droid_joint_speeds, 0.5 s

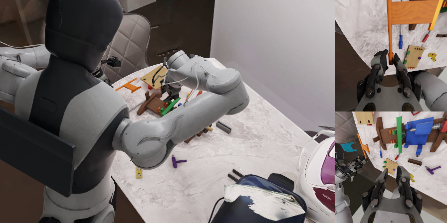R joints 30 -59 -36 -98 87 38 15, 445 -46 214, 17 39 -90, -23 -88 -43, 24. L joints 35 -34 -28 -93 4 10 -61, 436 238 102, 16 -34 -93, -29 -92 28, 14. Camera -613 -669 1398, 60 35 -72, 50 -87 0

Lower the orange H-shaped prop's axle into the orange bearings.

[-0.08, 0.05, 0.02, -0.05, 0.02, -0.11, -0.08, 0.80, 0.21, -0.01, -0.25, -0.11, -0.33, -0.06, 0.01, 1.00]
